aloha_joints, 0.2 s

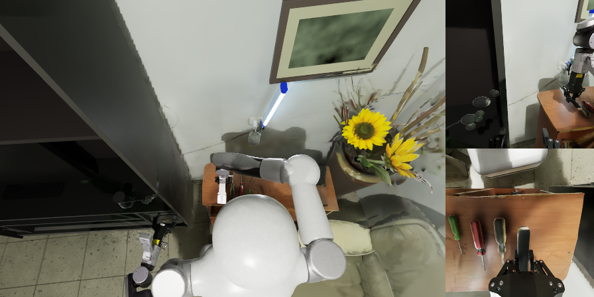R joints 92 2 -117 -67 6 -16 64, 422 38 49, 0 1 -100, 16 99 1, 17. L joints 68 16 -32 -127 -32 -9 -31, 254 321 145, 93 -28 -25, -29 -96 1, 69. Camera -1 58 1234, 47 -3 -88, -10 -99 -2
[1.182, 0.287, -0.553, -2.220, -0.551, -0.164, -0.533, 1.00, 1.614, 0.034, -2.047, -1.165, 0.098, -0.286, 1.119, 0.25]

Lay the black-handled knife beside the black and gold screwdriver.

[1.182, 0.287, -0.553, -2.220, -0.551, -0.164, -0.533, 1.00, 1.608, 0.034, -2.047, -1.165, 0.097, -0.287, 1.122, 0.04]
